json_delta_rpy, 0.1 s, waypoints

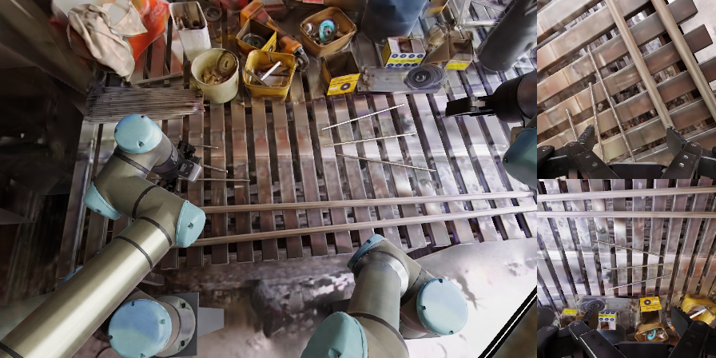R 372 -393 421, 45 0 -90, 1 100 1, 88. L 377 262 168, 14 -4 -99, -87 47 -14, 87. Camera 13 50 976, 39 -3 -92, -7 -100 0

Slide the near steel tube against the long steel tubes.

{"left": {"position": {"x": -40.9, "y": -20.2, "z": -83.5}, "rotation": {"roll": 1.5, "pitch": 6.9, "yaw": 22.4}}}
